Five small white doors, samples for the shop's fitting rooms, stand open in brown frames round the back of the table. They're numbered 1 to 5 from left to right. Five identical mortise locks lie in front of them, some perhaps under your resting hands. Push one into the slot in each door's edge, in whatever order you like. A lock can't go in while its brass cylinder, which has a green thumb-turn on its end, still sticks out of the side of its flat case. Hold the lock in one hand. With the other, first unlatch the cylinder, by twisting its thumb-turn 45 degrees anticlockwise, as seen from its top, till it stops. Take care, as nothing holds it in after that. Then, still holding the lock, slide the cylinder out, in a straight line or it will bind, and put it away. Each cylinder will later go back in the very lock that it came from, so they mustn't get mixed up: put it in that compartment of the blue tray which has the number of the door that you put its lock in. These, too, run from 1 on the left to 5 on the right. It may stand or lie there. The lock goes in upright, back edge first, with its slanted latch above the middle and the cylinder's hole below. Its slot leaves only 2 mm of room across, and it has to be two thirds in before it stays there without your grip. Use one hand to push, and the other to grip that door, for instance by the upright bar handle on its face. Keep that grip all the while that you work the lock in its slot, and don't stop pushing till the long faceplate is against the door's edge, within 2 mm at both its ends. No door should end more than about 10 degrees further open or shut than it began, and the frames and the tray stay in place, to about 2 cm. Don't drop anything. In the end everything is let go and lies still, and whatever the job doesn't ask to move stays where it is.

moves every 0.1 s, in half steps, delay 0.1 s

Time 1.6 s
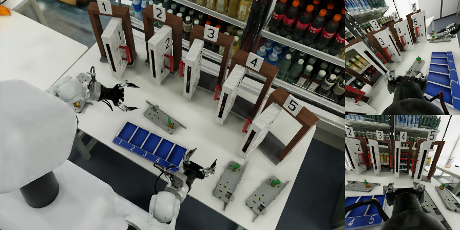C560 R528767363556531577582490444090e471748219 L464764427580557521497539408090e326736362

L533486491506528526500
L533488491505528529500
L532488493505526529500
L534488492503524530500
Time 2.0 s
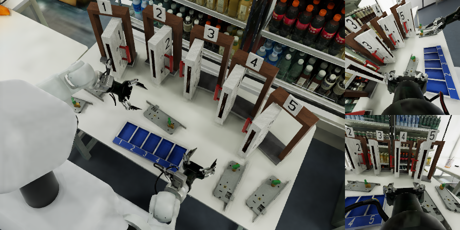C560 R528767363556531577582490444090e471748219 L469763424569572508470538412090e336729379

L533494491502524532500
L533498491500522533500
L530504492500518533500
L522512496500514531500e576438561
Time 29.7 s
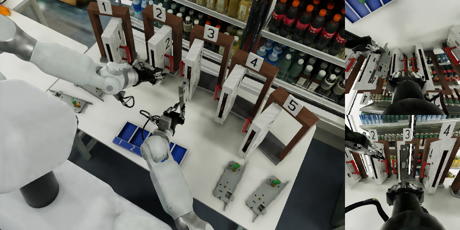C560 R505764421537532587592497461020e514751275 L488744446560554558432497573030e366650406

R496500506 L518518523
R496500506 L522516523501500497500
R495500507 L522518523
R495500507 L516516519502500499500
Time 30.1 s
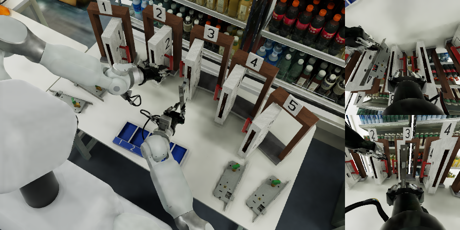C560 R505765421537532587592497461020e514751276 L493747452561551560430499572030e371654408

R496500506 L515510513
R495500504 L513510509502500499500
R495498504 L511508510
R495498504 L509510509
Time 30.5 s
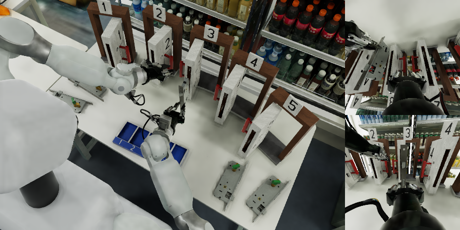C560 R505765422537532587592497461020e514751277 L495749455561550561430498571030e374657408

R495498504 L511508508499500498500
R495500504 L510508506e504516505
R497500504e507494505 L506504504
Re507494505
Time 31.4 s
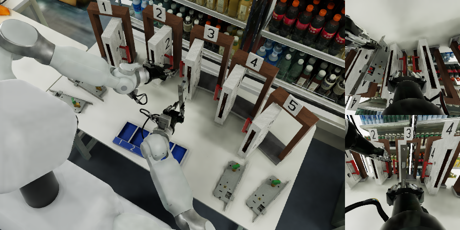C560 R504765423537531588592498462020e515751277 L498750457561550561430499571030e376659409

R496500502 L522516518
R495500503 L519512515
R497500504 L519512517
R497500504 L518514514
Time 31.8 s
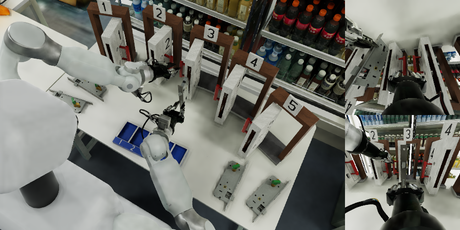C560 R505765423538530588592498461020e514751278 L502753461561550561430499571030e380662409

R497498504 L515512513
R497496504 L513510509
R498496505 L512508507
R498498505 L509506505
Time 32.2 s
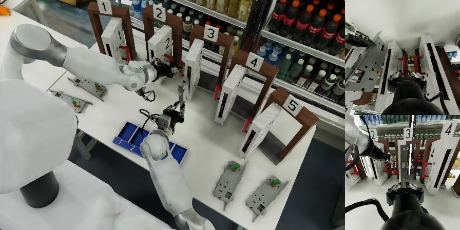C560 R505765423538530588592498461020e514751278 L504755464561550561430499571030e383664410

R498500505 L509508505
R498500505 L510508506
L508506503
L504502500500500500493
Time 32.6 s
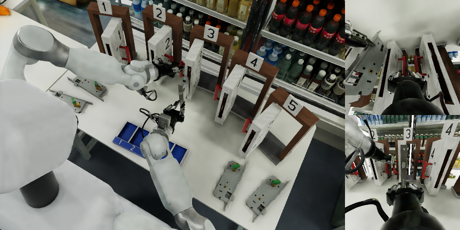C560 R505765424538530587592498461020e514751279 L506757465561550561430499571030e385665410

R500498504 L503500496500500500493
R500498504 L503500496500500500482
L503500496500500500486
L503500496500500500491
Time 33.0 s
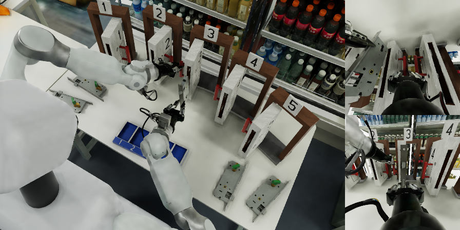C560 R505765424538530588592498461020e514751279 L506757465561550561430499571018e385665410

L502500499500500500495
L502500499500500500495
L502500499500500500495
L502500499500500500505
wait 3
R494500501
R490500503
R493500503
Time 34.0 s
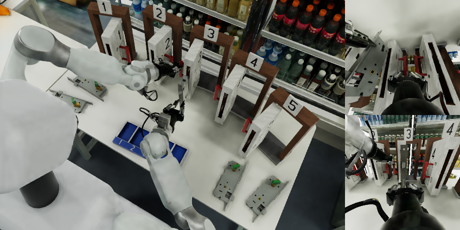C560 R504765425538530588592498461020e514751279 L506757465561550562429499571016e385665410

R500502504
R503502505
R503502505
hold
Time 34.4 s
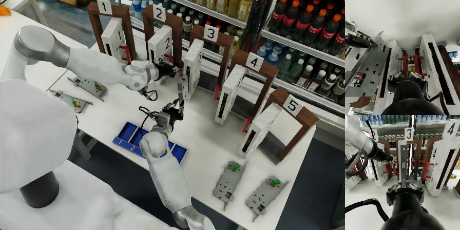C560 R504765426538530588592498461020e513751280 L506757465561550562429499571016e385665410

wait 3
R499500503
R499502507
R500500509
R502502508
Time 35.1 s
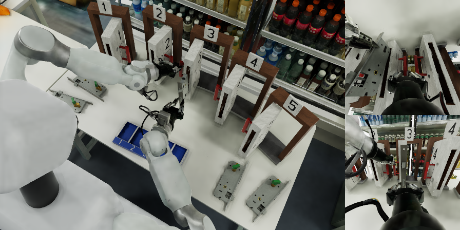C560 R504765427538530588592498461020e513751281 L506757465561550562429499571016e385665410

R503500507
R503502505
R504500509
R506498513496502502490
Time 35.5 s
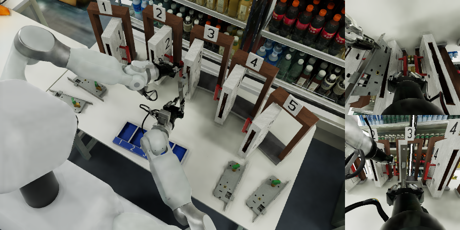C560 R504765429538530588592498461020e513751283 L506757465561550562429499571016e385665410

R507498510
R507494510496502502490
R508496512
R508494512498502501490
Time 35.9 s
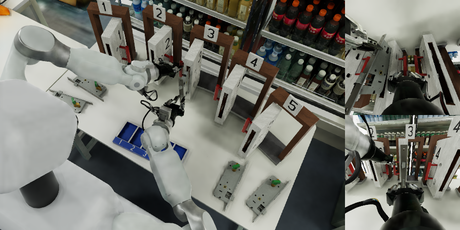C560 R505765431538533587592498461020e513751285 L506757465561550562429499571016e385665410

R508496512496502502490
R508498512495502503490
R508494512e515486517
R508494512496500502490e518484518
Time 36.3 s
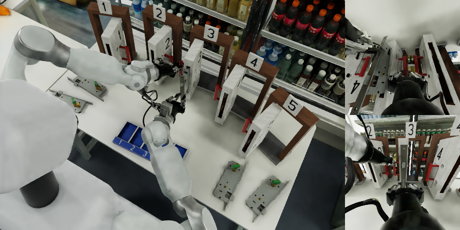C560 R506764433538536585592498460020e512750288 L506757465561550562429499571016e385665410

R508494512496500500490
R509496509
R507496510496502502490
R508498512495502503490e515482522
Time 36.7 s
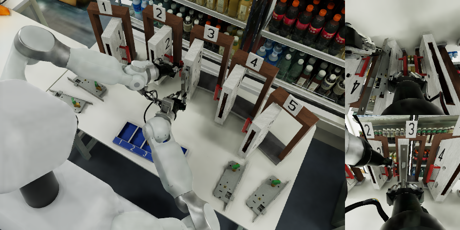C560 R507764435538538584592498460020e514748292 L506757465561550562429499571016e385665410

R508494512e519478522
R508492512497500499490
R510498511496500502490
R509498509
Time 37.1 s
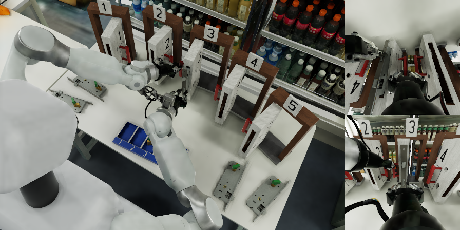C560 R508763438537541583592498460020e516745296 L506757465561550562429499571016e385665410

R510496511496502502490e516482519
R506498513e518476524
R509494514
R506506504
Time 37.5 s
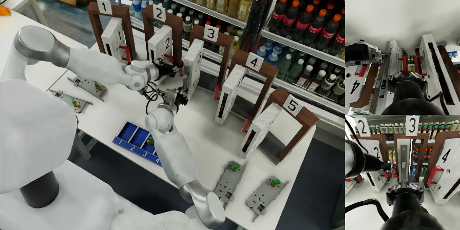C560 R509762440537543582591498459020e518743299 L506757465561550562429499571016e385665410

R504514500
R502510499e510490502
R503508496e510490502
R504502498
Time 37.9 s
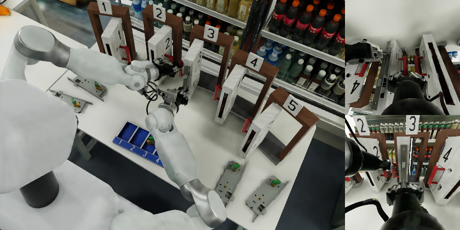C560 R509764440537543582591498459020e519742299 L506757465561550562429499571016e385665410

R504502498
R504500498
R504500498
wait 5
R500502500
R500504500
R500504500498500501538
R502504499498500501537
R500504500498500501532
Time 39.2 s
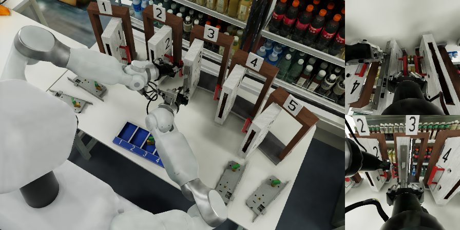C560 R509763441538543582591498459033e520741300 L506757465561550562429499571016e385665410

R498510496497500499513
R498512496
R496510497
R496510497
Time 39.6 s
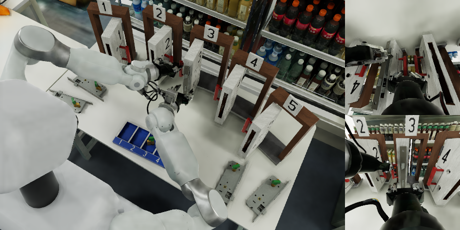C560 R510763441538543582591498459056e520741300 L506757465561550562429499571016e385665410

R497506499
R497504499
hold
hold
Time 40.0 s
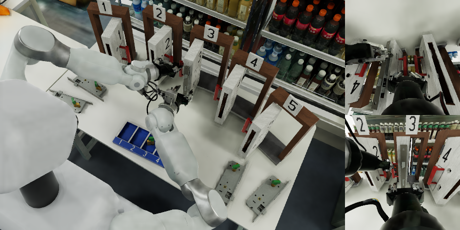C560 R509764440538543582591498459056e520741300 L506757465561550562429499571016e385665410

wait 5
R513498527514500493500
R526496554530502488500
R530508559531504485500
R527508551526502485500
R521506539519502489500
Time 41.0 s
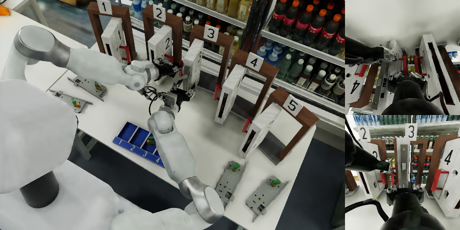C560 R513763450542523588590498457056e517742302 L506757465561550562429499571016e385665410

R521504530513502494500
R516500528509500496500
R515498522507500497500
R511498519
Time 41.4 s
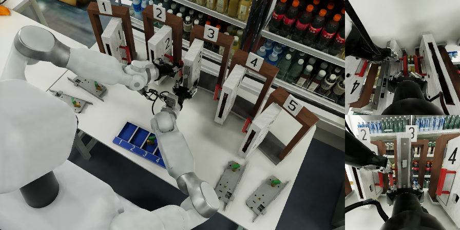C560 R516764456543513589590498457056e515742306 L506757465561550562429499571016e385665410

R508498516
R506494513
R508496512
R509496514
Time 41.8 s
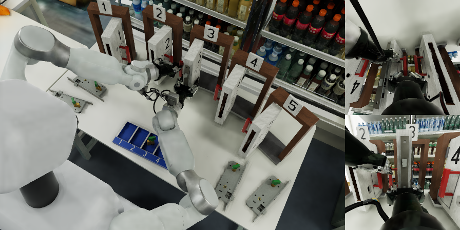C560 R517764458543512589590498457056e514742308 L506757465561550562429499571016e385665410

R509496514
R511494513
R511494513e507486514
R509494509e508486512
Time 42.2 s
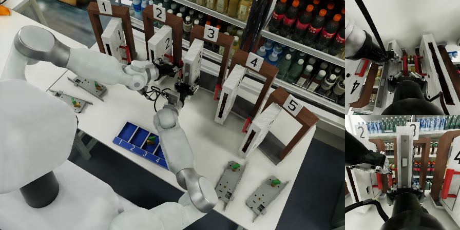C560 R518765460543512589590498457056e513741310 L506757465561550562429499571016e385665410

R507492505
R508492503
R508492503
R508492503
R508492503
R508492503
R508492503
R505492497 L501500497
R503492492 L499500498
R498494481498502501500
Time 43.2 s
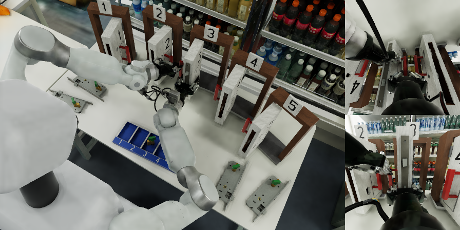C560 R518764460543512589590498457056e514740310 L506757465561550562429499571016e385665410

R491500471495500503500
R483500459491500504500 L499500498500502500514
R482498449489500505500
R473492440490500507500 L494500505
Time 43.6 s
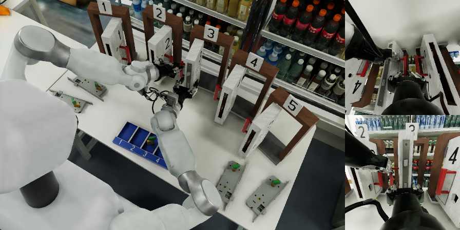C560 R515765454544518588590497456056e517740306 L507757464562550561431499572023e385665410

R471492434492500506500 L492500511500498500495
R469494440494498505500 L492500511500498500504
R475496443495498504500 L495500507500498500505
R483490455499490489476 L483488488500498500506
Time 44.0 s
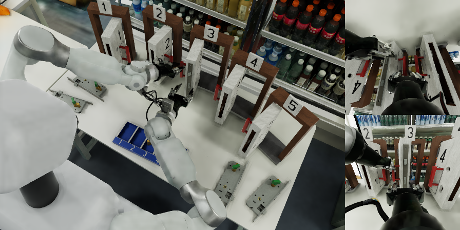C560 R510764441543525587590497457056e520741298 L506757465562550561430499572028e384665410

R485488465500482473476 L472476474
R490496469500482471483 L462466458500504500540
R488494475501482475495 L459464451498506501540
R492492479501486479500 L459468457496504502540
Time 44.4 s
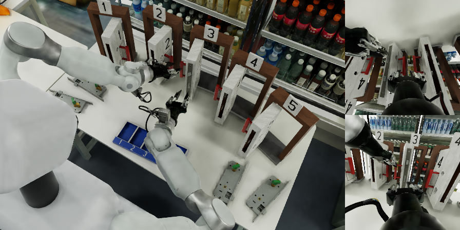C560 R507763434537518591593482466033e526739291 L500752459562550561430499572052e378661409

R496494478501488479500 L453480463494512505529
R491492478500486478500 L439490470489520510517
R494496474500486478500 L428494479490520511508
R494494474500488478500e517488472 L430496487492520511500e415488481
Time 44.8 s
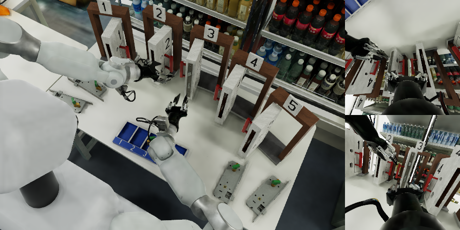C560 R506762429530513594591468475032e531736286 L489749452564557551438500579089e364655407

R494496474500490478500e516488473 L430506489492522511500e419496479
R495500471501490479500 L427508495494520510500
R498502481500492487500 L454504498498512505500
R498498481500492487500 L453506498499512507500
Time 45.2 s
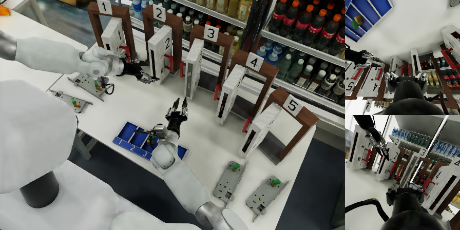C560 R505761424525508596587454481032e534733281 L475751450566564539450499587089e349653403

R495492476500492482500 L441512493497520512500
R497498470499490479500 L424514503497520512500
R498498481500494487500 L454506506501512506500
R499498480499494485500 L452508507502512508500
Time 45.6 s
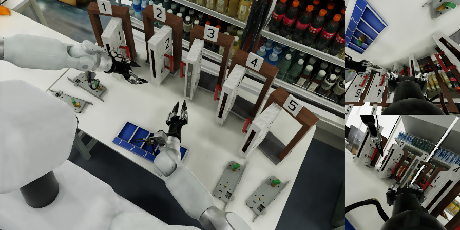C560 R504761420520505598582444486032e537729277 L463753449566569529462497592089e341651399

R496494473501492479500 L442510499501520511500
R500498467499492476500 L425512510500520513500
R497500466499492476500 L425512510500520513500
R498496463499494476500 L426510513502520514500e467506483
